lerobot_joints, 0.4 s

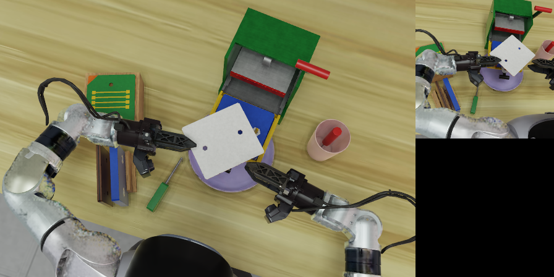R joints -22 -50 18 7 -41 -68 -3, 243 -46 209, 19 98 -1, 0 -1 -100, 28. L joints -42 67 -48 15 50 -66 38, 249 73 209, 12 -99 -1, 0 -1 100, 3. Camera 73 -18 978, 25 8 -97, 31 -95 0
{"right_j1.pos": -22.3, "right_j2.pos": -50.2, "right_j3.pos": 17.7, "right_j4.pos": 6.7, "right_j5.pos": -40.9, "right_j6.pos": -67.6, "right_j7.pos": -3.0, "right_grip.pos": 34, "left_j1.pos": -41.5, "left_j2.pos": 67.0, "left_j3.pos": -47.6, "left_j4.pos": 15.5, "left_j5.pos": 50.0, "left_j6.pos": -65.5, "left_j7.pos": 38.5, "left_grip.pos": 3}

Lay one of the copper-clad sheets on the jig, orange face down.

{"right_j1.pos": -23.7, "right_j2.pos": -47.6, "right_j3.pos": 20.0, "right_j4.pos": 4.7, "right_j5.pos": -39.3, "right_j6.pos": -63.4, "right_j7.pos": 0.1, "right_grip.pos": 35, "left_j1.pos": -41.5, "left_j2.pos": 67.0, "left_j3.pos": -47.6, "left_j4.pos": 15.5, "left_j5.pos": 50.0, "left_j6.pos": -65.5, "left_j7.pos": 38.5, "left_grip.pos": 0}
